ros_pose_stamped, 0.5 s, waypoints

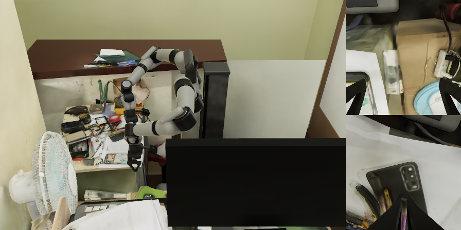R 361 -83 45, 0 -1 -100, -28 96 -1, 6. L 310 251 63, 0 1 -100, 3 100 1, 89. Base. Camera 149 1549 1245, -1 -83 -56, -100 2 0
right_pose: {position: {x: 0.3609, y: -0.0832, z: 0.0447}, orientation: {x: -0.143, y: 0.990, z: -0.006, w: 0.001}}
right_gripper: {position: 0.0061}
left_pose: {position: {x: 0.3099, y: 0.2515, z: 0.0629}, orientation: {x: -0.015, y: -1.000, z: -0.003, w: 0.002}}
left_gripper: {position: 0.0891}
base: {forward: 0.0000, left: 0.0000, turn_left: 0.000}

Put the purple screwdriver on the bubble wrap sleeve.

right_pose: {position: {x: 0.3558, y: 0.0192, z: 0.0499}, orientation: {x: -0.065, y: 0.998, z: -0.004, w: 0.005}}
right_gripper: {position: 0.0000}
left_pose: {position: {x: 0.3099, y: 0.2516, z: 0.0629}, orientation: {x: -0.015, y: -1.000, z: -0.004, w: 0.002}}
